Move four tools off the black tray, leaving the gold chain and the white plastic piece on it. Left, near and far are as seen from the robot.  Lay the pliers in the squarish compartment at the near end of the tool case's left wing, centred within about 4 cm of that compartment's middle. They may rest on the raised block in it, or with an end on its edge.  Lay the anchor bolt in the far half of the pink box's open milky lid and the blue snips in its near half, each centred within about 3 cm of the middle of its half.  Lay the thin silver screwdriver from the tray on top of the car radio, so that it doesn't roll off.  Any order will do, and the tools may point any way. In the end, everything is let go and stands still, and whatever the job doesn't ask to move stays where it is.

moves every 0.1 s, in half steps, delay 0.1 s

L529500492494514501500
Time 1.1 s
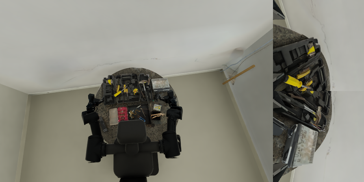C571 R562813350473559576594500533107e560778227 L396811345515557581598503480107e417779223

L559502484490528503500
L571500481487534506500
L571504479487534508500e436482495
L573502482489534509494e433480501
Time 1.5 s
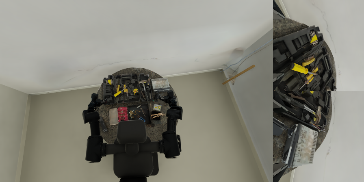C571 R562813350473559576594500533107e560778227 L407811342528563572593502463107e412778223

L571504479487534508494
L575504480487534508486
L573500484491534509489
L573502484491534509483
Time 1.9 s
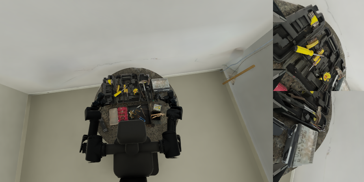C571 R562813350473559576594500533107e560778227 L421812338539571558581503442097e401774225

L573502484490534511488
L573502486492534511483
L573502484492534511489
L573504484492534513483
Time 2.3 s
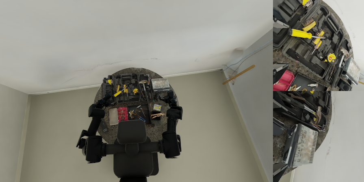C571 R562813350473559576594500533107e560778227 L436814334546578543565503424078e396772231

L573504484494536513488
L571506483494536513483
L569508483494534513489
L569508485496534514484
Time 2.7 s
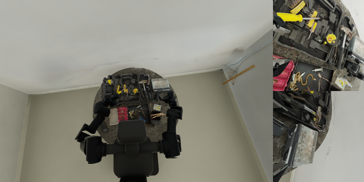C571 R562813350473559576594500533107e560778227 L450815330548584527545504411059e394769241

L569510485496534514488
L569512485496534514483
L571510485498534514488
L571512483500534514483
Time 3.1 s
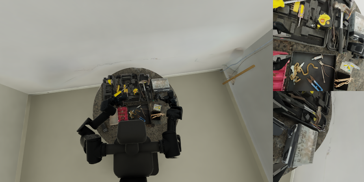C571 R562813350473559576594500533107e560778227 L464817326544589514522504403040e396767252

L571514483500534514488
L571516483500534514491
L569516485500534514500
L567518485502534516500
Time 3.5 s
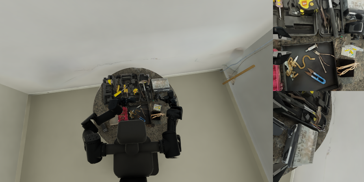C571 R562813350473559576594500533107e560778227 L478821322538593503498504400026e402766262

L566520487502534516500
L567524485502534514500
L562528486504534513500
L537518493503520508500
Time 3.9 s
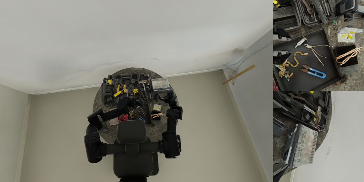C571 R562813350473559576594500533107e560778227 L491825319528596497474504403025e412764270

L529520494503516508500
L531526496505518509500
L536526491503522508500
L519516496501512506500
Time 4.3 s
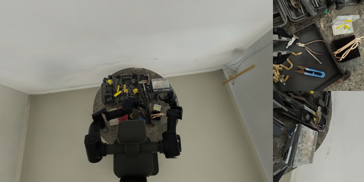C571 R562813350473559576594500533107e560778227 L498830317522597496461505408025e418763273

L510516499501506504500
L508520499502506502500
L508520499502506502500
L506516499
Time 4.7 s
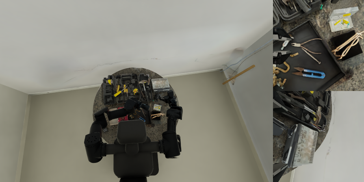C571 R562813350473559576594500533107e560778227 L501833316520598495456505410025e422763274

L506514499502504502500
L506514499e507494509
L504516499500504502500e507494509
L504512503502504502500
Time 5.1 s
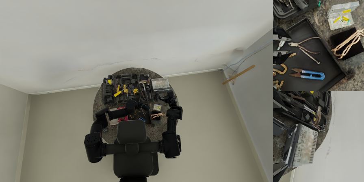C571 R562813350473559576594500533107e560778227 L502836316519598495454505412025e423763275

L504508501
hold
hold
hold
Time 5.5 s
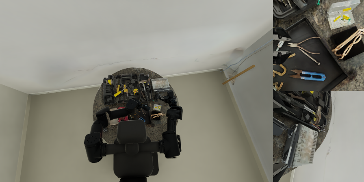C571 R562813350473559576594500533107e560778227 L503837316518598496452505412025e425763275

L504524501
L508546501
L507550495
L507542493
L505528495
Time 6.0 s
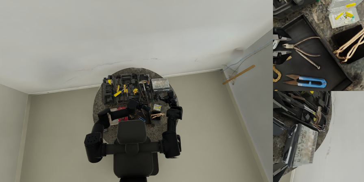C571 R562813350473559576594500533107e560778227 L504845317518598496452506412025e428764274

L503520494
L501510496
L501506496
L500504498498500500475
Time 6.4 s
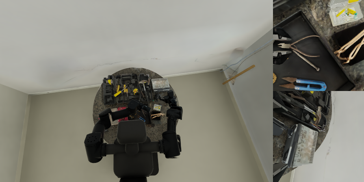C571 R562813350473559576594500533107e560778227 L505848316518598496452505412025e430765274

L500502498498500500475
L500500498500500500485
L500500498500500500489
L500500498500500500489
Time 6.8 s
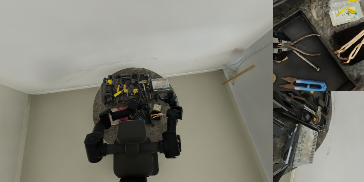C571 R562813350473559576594500533107e560778227 L505848316518598496452505412012e430765274

L500500498500500500489
L498488500
L496476501
L489448505
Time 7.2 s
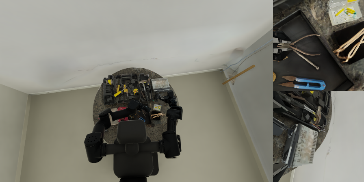C571 R562813350473559576594500533107e560778227 L505847315518598495452504412012e429764274

L487424508
L492446511
L499478510e490488513
L497498506e497492510
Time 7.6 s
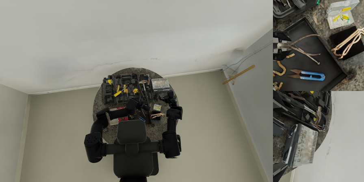C571 R562813350473559576594500533107e560778227 L503837316518598495452504412012e424763276

L497496506
L497498504
L499498504
hold
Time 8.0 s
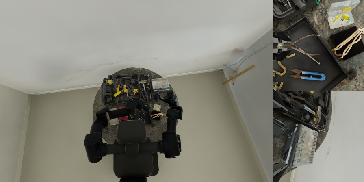C571 R562813350473559576594500533107e560778227 L503837316518598496452505412012e424762276

hold
hold
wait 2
L475488507500496500490
L450476513498494500490
